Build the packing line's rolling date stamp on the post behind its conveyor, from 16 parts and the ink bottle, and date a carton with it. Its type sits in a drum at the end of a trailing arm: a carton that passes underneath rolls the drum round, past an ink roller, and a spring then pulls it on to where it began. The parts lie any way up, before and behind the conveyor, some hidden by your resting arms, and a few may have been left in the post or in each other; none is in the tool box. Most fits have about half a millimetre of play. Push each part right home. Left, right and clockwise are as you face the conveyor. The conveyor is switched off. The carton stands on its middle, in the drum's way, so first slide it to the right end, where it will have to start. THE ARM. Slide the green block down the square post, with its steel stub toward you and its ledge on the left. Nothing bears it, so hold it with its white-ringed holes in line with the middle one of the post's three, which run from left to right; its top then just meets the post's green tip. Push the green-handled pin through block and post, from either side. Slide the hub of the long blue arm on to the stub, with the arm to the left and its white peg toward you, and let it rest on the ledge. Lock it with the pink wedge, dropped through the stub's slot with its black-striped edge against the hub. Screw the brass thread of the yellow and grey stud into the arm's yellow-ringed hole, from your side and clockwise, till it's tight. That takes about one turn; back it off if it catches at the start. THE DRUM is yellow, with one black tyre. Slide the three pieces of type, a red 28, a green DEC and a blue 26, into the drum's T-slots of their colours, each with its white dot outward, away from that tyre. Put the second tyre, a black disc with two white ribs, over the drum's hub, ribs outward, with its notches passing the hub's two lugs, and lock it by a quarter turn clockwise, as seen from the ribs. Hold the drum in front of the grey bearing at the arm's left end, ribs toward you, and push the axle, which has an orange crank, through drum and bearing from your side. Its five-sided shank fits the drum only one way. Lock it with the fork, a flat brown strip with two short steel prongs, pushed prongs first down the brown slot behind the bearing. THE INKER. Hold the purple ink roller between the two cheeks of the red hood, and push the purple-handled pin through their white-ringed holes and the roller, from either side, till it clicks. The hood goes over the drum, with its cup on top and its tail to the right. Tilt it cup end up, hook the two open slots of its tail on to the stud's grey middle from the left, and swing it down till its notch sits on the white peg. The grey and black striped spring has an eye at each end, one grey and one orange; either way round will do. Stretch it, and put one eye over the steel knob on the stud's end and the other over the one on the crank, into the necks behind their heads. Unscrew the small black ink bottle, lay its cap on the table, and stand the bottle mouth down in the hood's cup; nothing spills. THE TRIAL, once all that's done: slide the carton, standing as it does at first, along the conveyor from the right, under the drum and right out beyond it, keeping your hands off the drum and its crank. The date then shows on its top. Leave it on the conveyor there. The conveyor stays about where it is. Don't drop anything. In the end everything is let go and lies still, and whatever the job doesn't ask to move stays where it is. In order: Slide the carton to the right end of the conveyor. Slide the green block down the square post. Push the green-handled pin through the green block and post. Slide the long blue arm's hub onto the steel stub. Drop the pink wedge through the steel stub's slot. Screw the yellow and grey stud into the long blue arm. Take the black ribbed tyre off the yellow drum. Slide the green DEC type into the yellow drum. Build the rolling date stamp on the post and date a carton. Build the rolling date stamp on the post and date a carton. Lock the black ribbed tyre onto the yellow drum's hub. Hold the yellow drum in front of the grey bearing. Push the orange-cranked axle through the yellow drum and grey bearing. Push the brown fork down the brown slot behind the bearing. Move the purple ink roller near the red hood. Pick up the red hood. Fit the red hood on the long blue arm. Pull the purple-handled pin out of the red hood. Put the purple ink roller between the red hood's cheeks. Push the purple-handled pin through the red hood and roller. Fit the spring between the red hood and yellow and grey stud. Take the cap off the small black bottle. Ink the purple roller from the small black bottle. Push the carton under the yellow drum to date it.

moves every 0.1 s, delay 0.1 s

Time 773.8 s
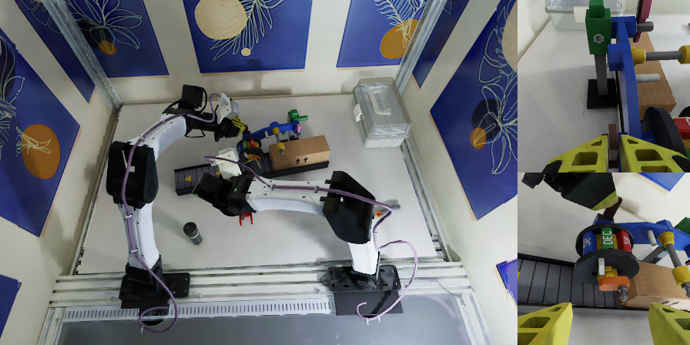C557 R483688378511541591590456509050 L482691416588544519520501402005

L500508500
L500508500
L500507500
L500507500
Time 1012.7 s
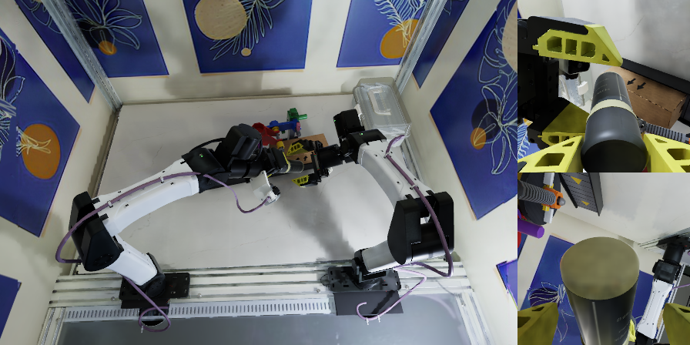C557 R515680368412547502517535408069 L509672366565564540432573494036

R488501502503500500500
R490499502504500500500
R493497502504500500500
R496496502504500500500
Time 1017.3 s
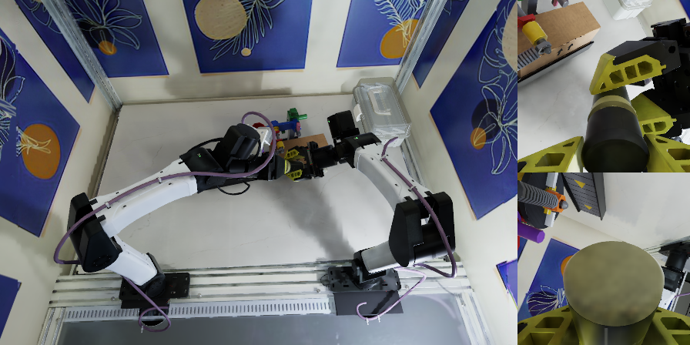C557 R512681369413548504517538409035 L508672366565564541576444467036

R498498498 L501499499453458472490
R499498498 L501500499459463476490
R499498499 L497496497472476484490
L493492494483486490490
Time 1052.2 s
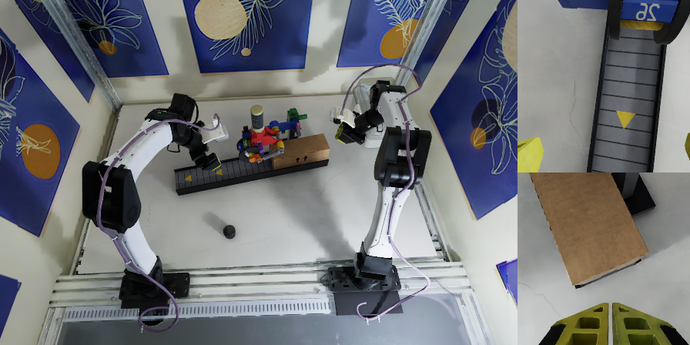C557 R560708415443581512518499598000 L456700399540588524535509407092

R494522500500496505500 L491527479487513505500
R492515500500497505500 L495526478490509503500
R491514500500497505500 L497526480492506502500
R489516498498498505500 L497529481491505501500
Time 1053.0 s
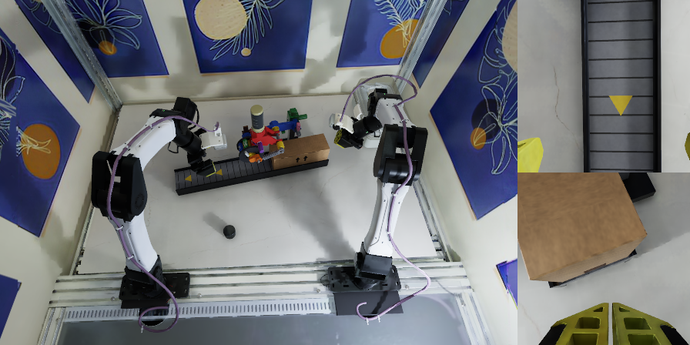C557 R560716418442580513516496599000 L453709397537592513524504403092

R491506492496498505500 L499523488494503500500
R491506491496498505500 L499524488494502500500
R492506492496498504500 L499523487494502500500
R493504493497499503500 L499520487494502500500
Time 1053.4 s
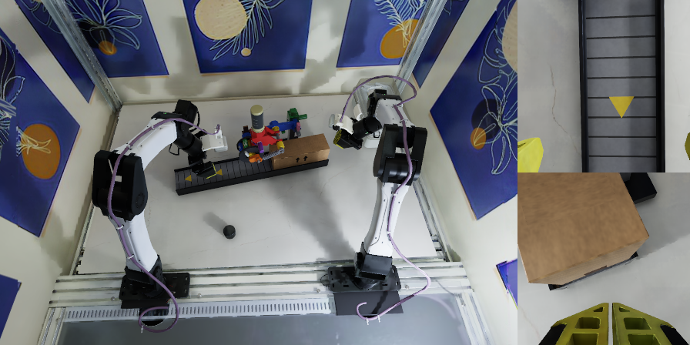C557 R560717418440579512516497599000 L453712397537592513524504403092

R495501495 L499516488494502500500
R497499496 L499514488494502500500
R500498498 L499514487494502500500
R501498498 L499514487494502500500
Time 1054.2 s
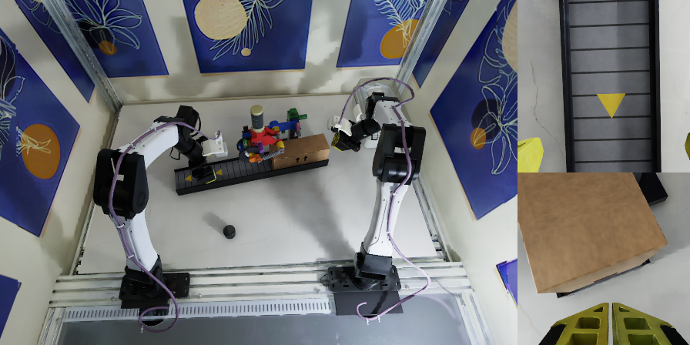C557 R558718417438578510515500599000 L453717395537593509522500402092

L501499497
L501499498
hold
hold
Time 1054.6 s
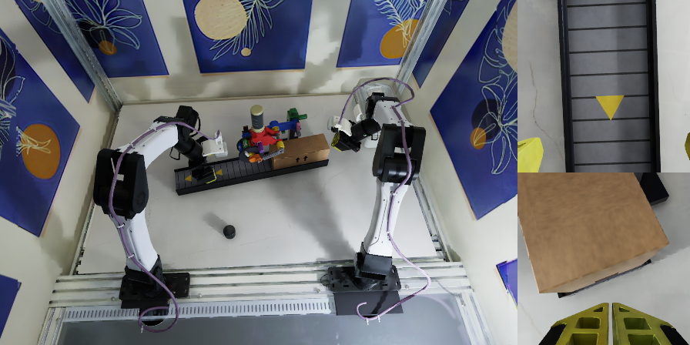C557 R558718416438578509515500599000 L453716395538592508521500402092

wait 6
R495499499502499500500
R489499497503497500500
R482497496507495500500
R475492499512493501500
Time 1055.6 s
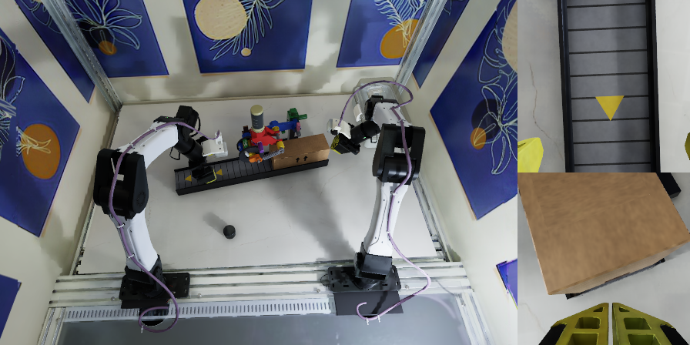C557 R557721414438578506514504599000 L453716395538592508521500402092

R472486502519490501500
R471484505524489502500
R470484506526487503500
R469485506527487504500
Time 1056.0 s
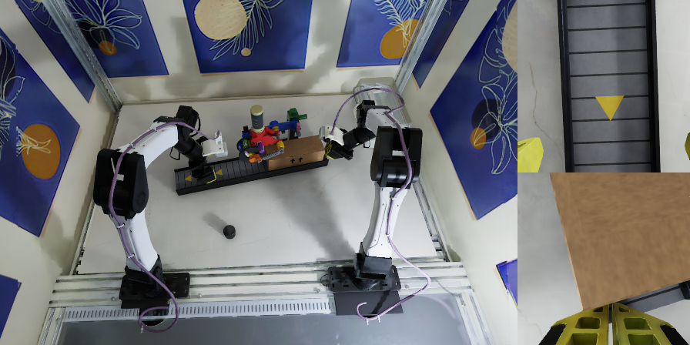C557 R550721409437577508506495600000 L453716395538592508521500402092

R469485508528486504500
R468486507529486504500
R469484509531486503500
R469484509533486503500
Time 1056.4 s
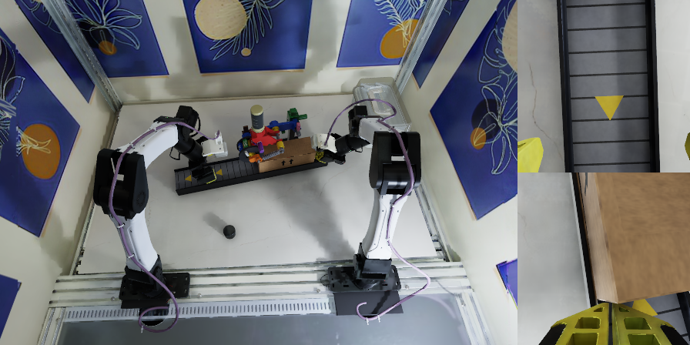C557 R542721406434574513495478597000 L453716394538592508521500402092

R467483509535485504500
R462483508535483504500
R460483507535482504500
R460482507535482504500
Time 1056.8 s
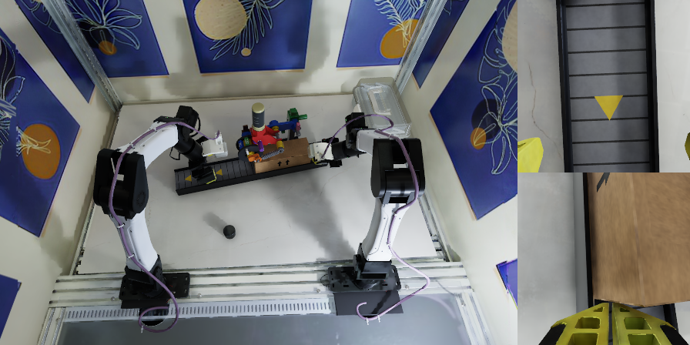C557 R538721405433570525485455588000 L453716394538592508521500402092

R463481507535483504500
R467478509537485503500
R468477510538486502500
R467476509538486501500
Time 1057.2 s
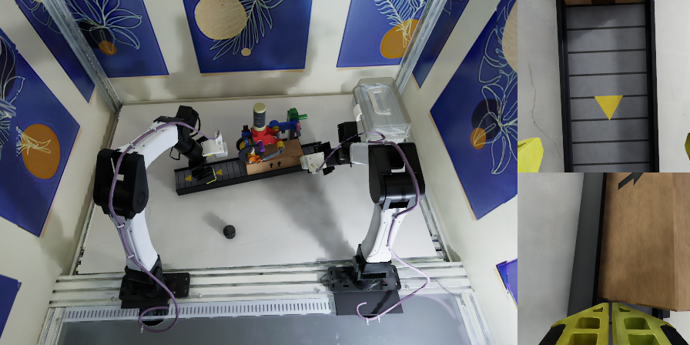C557 R532722403430563532475436572000 L453716394538592508521499402092

R467476509538487500500
R468477509538488499500
R466477508536490499500
R464477507533493498500
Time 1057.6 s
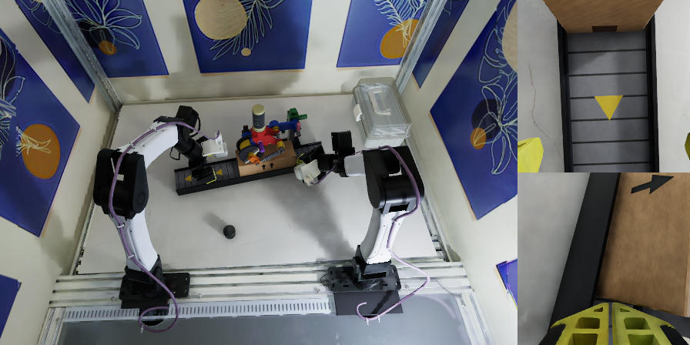C557 R525722402427555540468420550000 L453716394538592508521500402092

R461478506528495499500
R460479505524497500500
R462479505519499503500
R465480506516501505500
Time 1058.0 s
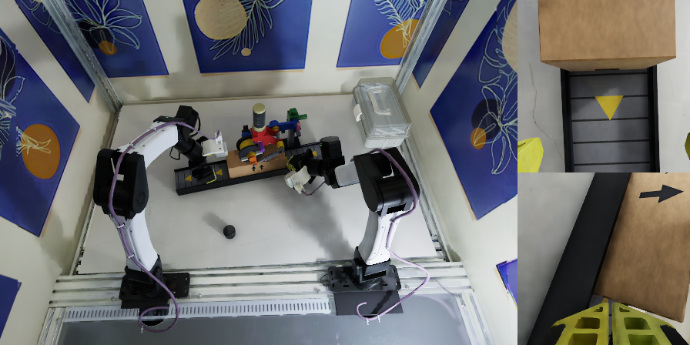C557 R516721399426550545462414533000 L453716395538592508521500402092

R466480509515503509500
R466479511516503512500
R472479514515504511500
R475476516516504511500
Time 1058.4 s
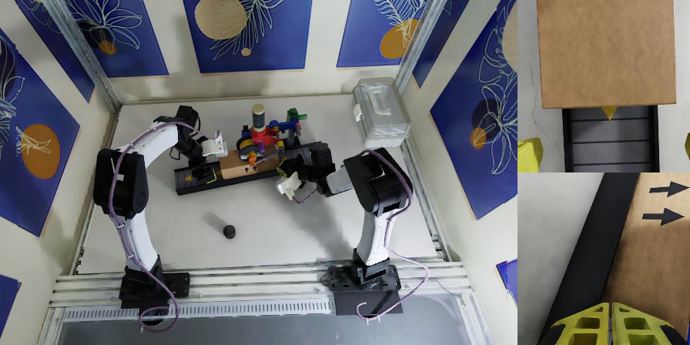C557 R507722396423546545464411529000 L453716395538592508521500402092

R482476517514506509500
R485479518513507509500
R487479518512507508500
R489480518511507507500
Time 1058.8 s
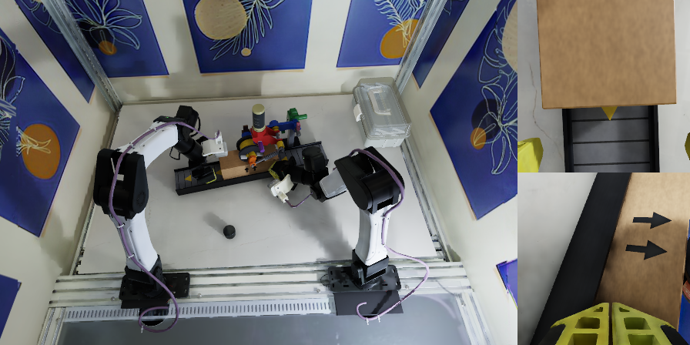C557 R501721394420540545468408524000 L453716395538592508521500402092

R491480518511508507500
R490480518511508506500
R490480518511507506500
R492480518511507506500
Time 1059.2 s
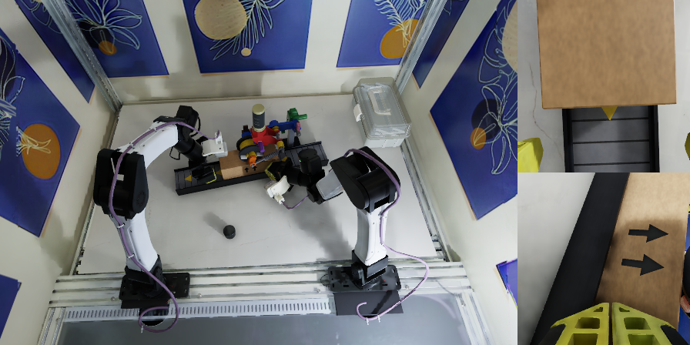C557 R498721394419538545469408523000 L453716395538592508521500402092

R495481519510507506500
R496481519510507506500
R497481519510507506500
R498481519510507506500
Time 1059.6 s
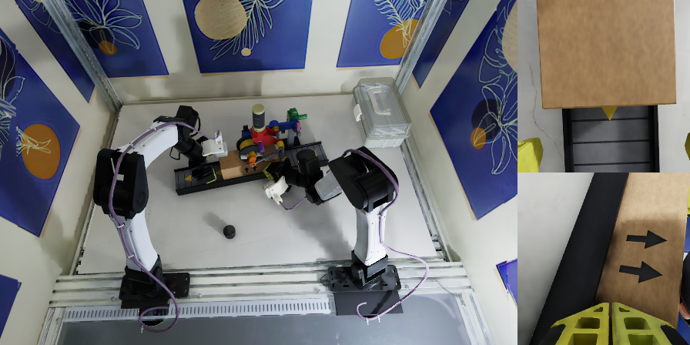C557 R497721393419538546470407523000 L453716395538592508521500402092

R498480519510507506500
R498480519510507506500
R499480519510507505500
R500479520510507505500
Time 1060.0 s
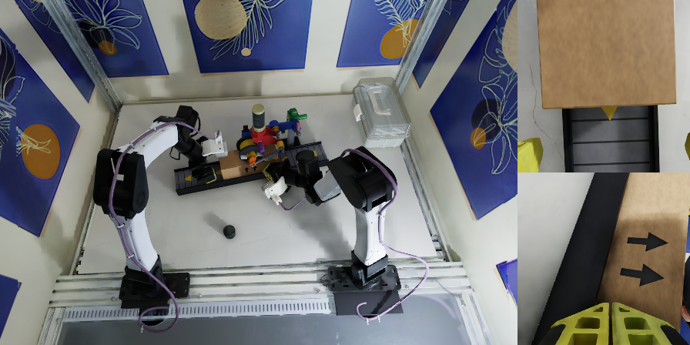C557 R496721393419537546470407523000 L453716395538592508521500402092

R500479519510507505500
R500479519510507505500
R501479519511506504500
R501478519511506504500
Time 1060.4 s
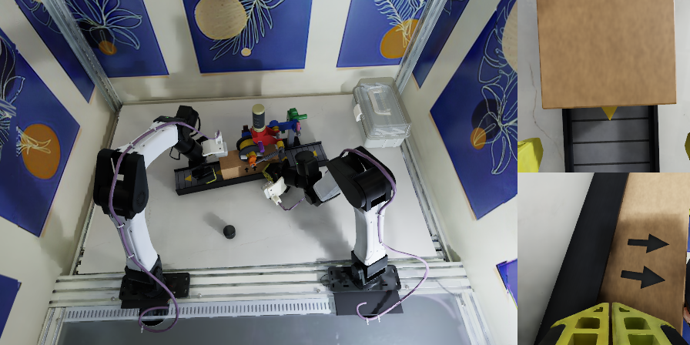C557 R496722393419537546471407524000 L453716395538592508521500402092

R502478519511506504500
R503482510511506504500 L505500501502500493500
R505485501511506504500 L511500503503500486500
R511486493511506504500 L518501505504500480500
R516488485508504503500 L522501506506500477500
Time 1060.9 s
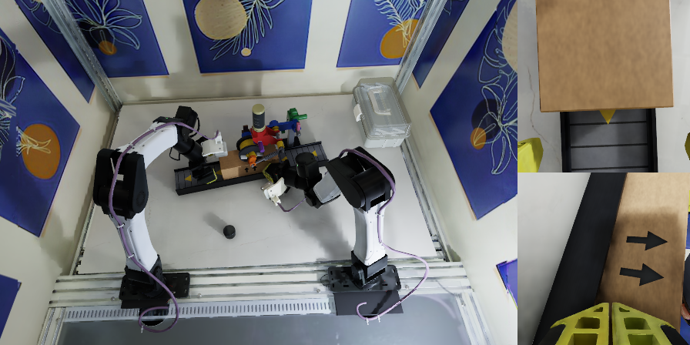C557 R497721393421535550472406522000 L454717394543590507522498402092

R516486481506502503500 L526498508507500477500
R515480484507500504500 L527495509507500480500
R512471489509499505500 L525492510507500483500
R508470494509499505500 L521493508506501486500
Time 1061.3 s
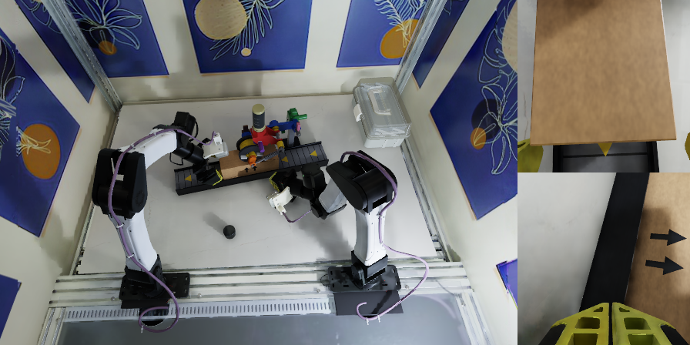C557 R502725387423537552471407524000 L459718395557582510522497402092

R508473495508498505500 L517496505505501488500
R507477494507498504500 L514498503504501490500
R507480492506497504500 L513500502503500491500
R506479491506496504500 L512500501502500492500
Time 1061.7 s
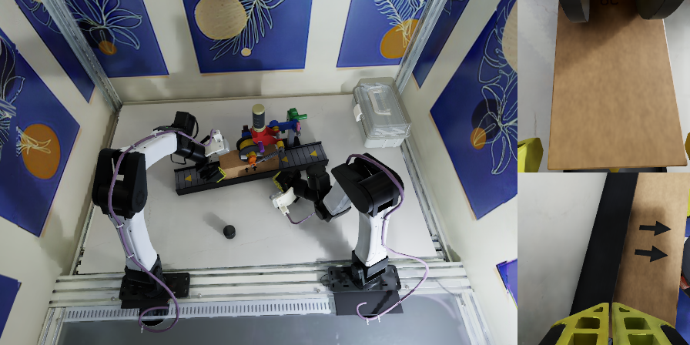C557 R505722386424535555473407523000 L462717397563576513522499402092

R505478491507496504500 L512500501502501492500
R504478491507496504500 L513501500502501493500
R502479492507495504500 L511502499502501494500
R500480494507495504500 L510503498501501495500
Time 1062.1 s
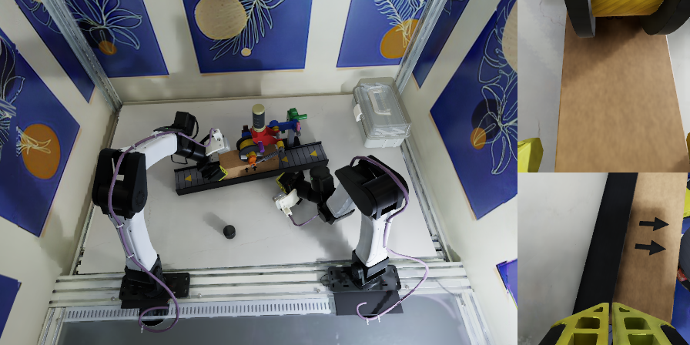C557 R508722384425535555473407523000 L464716398566573515523499403092

R498480495507495503500 L508503498501501496500
R498481495507495503500 L508503498501501496500
R498481495507495503500 L507503498501502496500
R498483494506495503500 L507503497501502496500
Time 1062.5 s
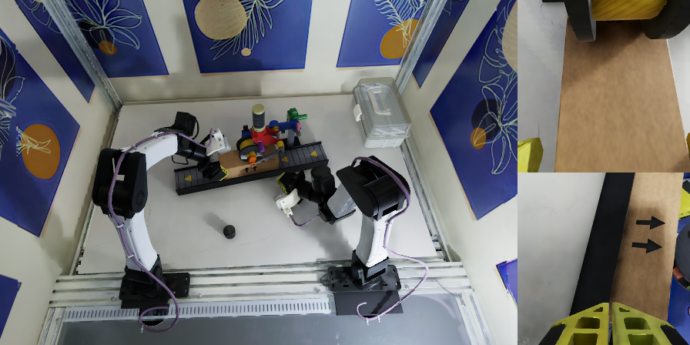C557 R508721384424534555474406522000 L465716398567573515523499403092

R498485496506496503500 L506503498501501497500
R498489498504497502500 L504502499
R499495499503498501500 L502501501
hold
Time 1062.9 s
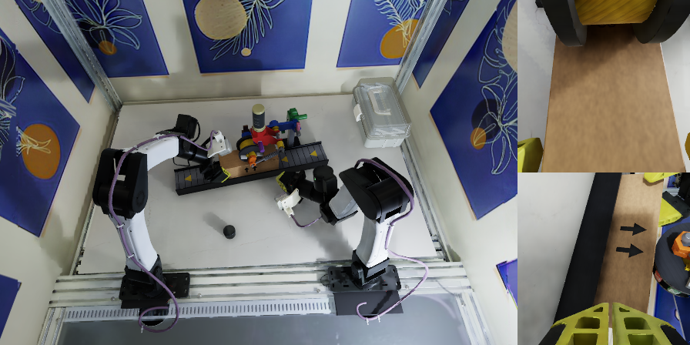C557 R507717383421530554476405517000 L466717398569571515522499402092

hold
hold
R500502500
R501502500
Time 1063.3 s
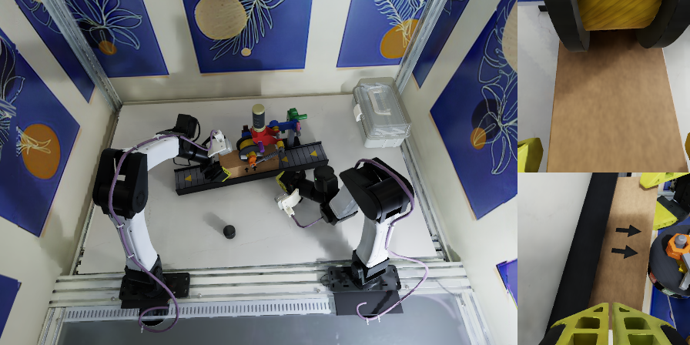C557 R507716383421529554476404515000 L466716398570570515522500402092

R501502500
R501502500
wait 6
L499500499500500500495
L499500499500500500495
L500500499500500500494
L500499500500500500494
L500499501500500500494
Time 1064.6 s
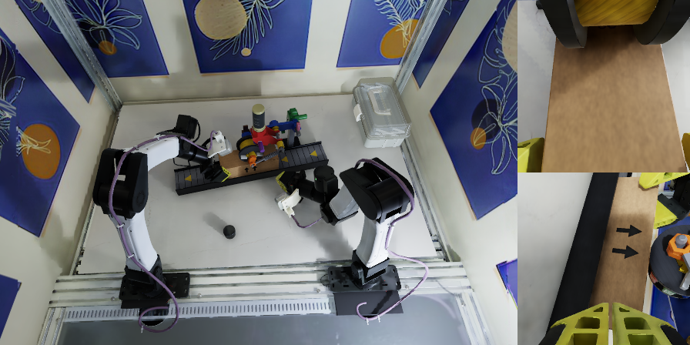C557 R507716383421529554476404516000 L466717398570570515522499402085

L500499501500500500494
L500499500500500500494
L500499500500500500494
L500499500500500500494
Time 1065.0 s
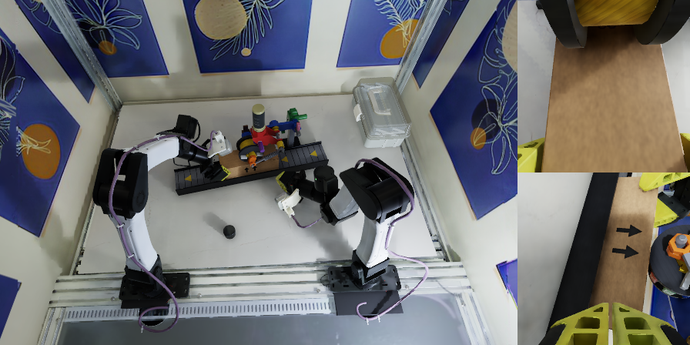C557 R507716383421529554476404516000 L466717398570570515522499402077

L500499501500500500494
L500499500500500500494
L500499500500500500494
L500499500500500500495
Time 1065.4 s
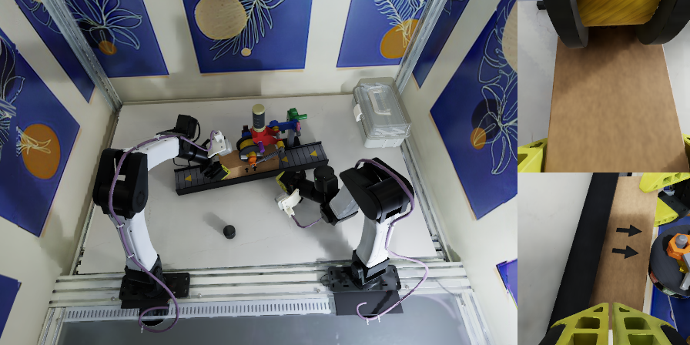C557 R507716383421529554476404516000 L466717398570570515522499402072

L500499500500500500495
L500499500500500500507
hold
hold
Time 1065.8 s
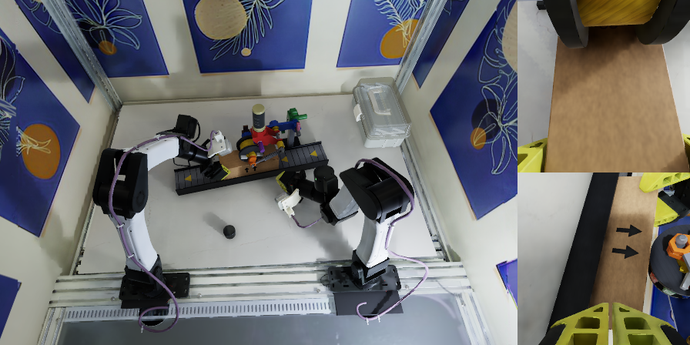C557 R507716383421529554476404516000 L466717398570570515522499402072

hold
L495499500
L490500499
L487500498
L483500498
L479500496
L477500495
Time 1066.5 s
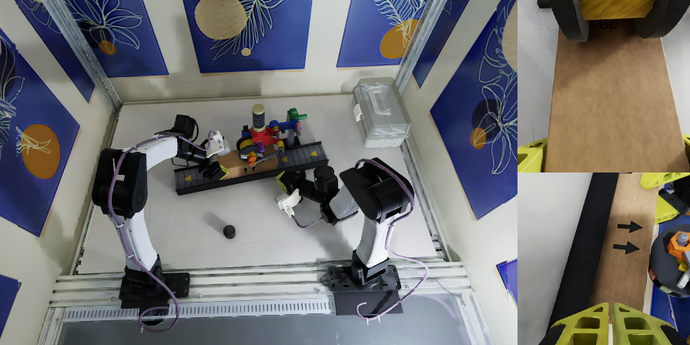C557 R507716383421529554476404516000 L465717398570570515521499402072

L476500495
L475500495
L473500494
L472500494501499503500
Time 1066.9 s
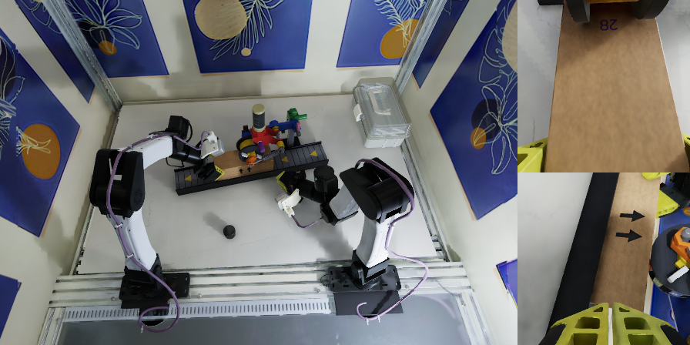C557 R507716383421529554476404516000 L461717397572568514520498402072

L471500493501499504500
L469501493502499505500
L469501493502499505500
L468501492502499505500
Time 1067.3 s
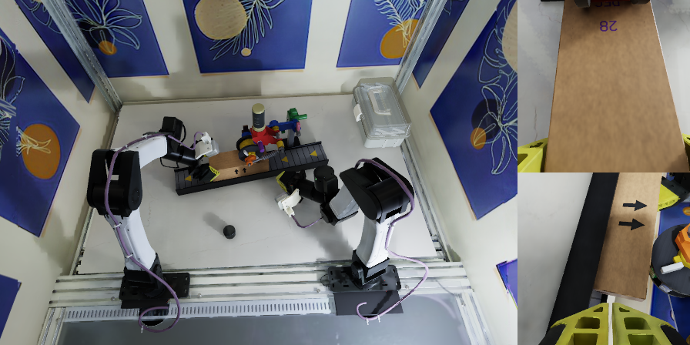C557 R507716383421529554476404516000 L457717396573567513520497402072

L468501492502499506500
L468501492502499506500
L468501492502499506500
L468501492502499506500
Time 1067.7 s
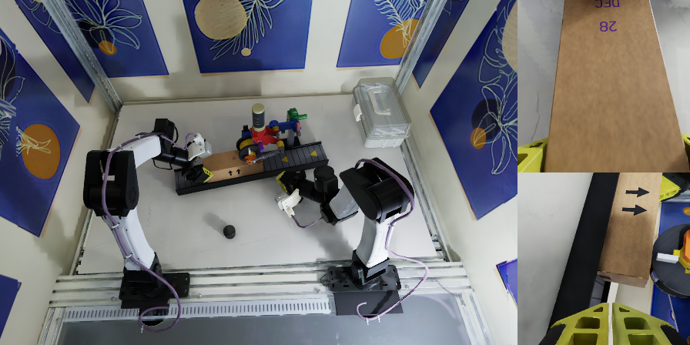C557 R507716383421529554476404516000 L452717395574566513520497402072

L468501492502499506500
L468501492501499507500
L469501493502499507500
L470501493501499507500
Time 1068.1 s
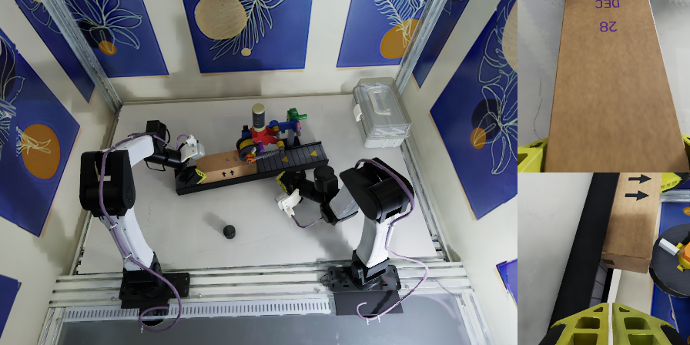C557 R507716383421529554476404516000 L446717394574566513520497402072

L470501493501499507500
L469501493501499507500
L469500493501499507500
L471500493501499507500
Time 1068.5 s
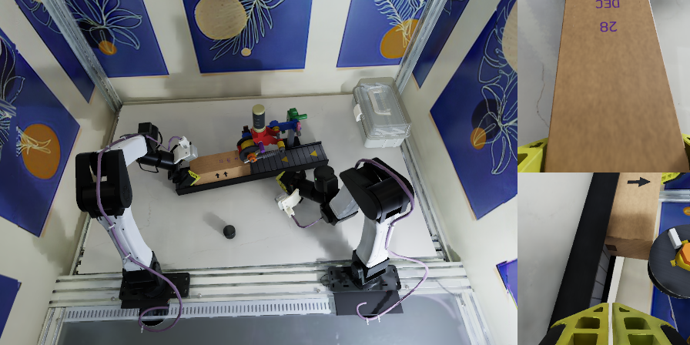C557 R507716383421529554476404516000 L441717392574566514521498402072

L478500495501499507500
L480500495501500507500
L481500495500500507500
L479500495500500507500
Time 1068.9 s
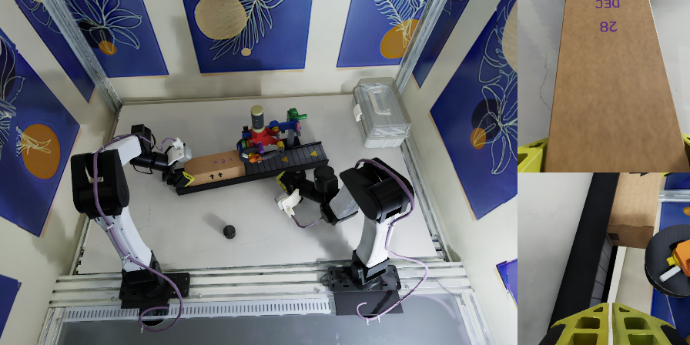C557 R507716383421529554476404516000 L436717391574566515521498402072

L482500496500500507500
L483500496500500506500
L484500496500500506500
L482500496500500506500
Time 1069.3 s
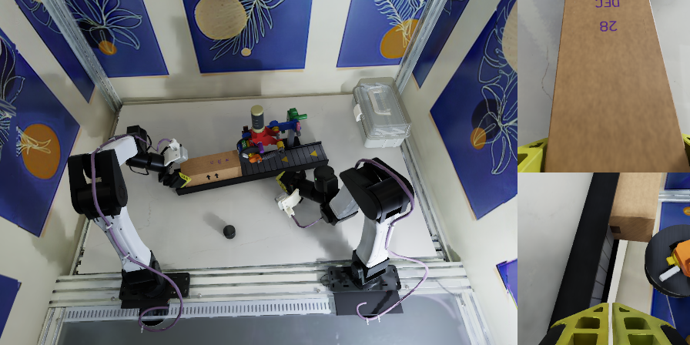C557 R507716383421529554476404516000 L433717391573566515522499402072

L484500496500500506500
L487500497500500506500
L490500498500500505500
L491500498500500505500
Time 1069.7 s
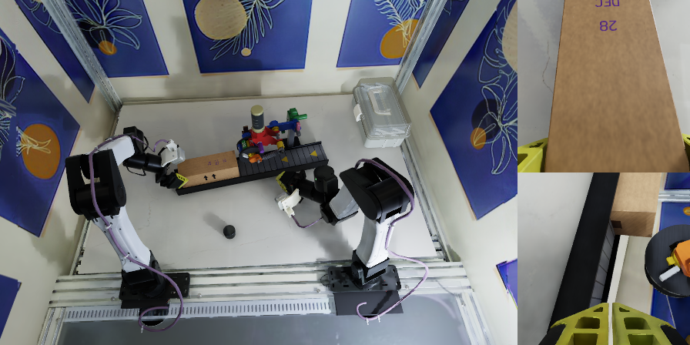C557 R507716383421529554476404516000 L432717390573567516522499402072

L491500498500500505500
L491500498500500505500
L492500498500500505500
L493500499500500505500
L495500499500500504500
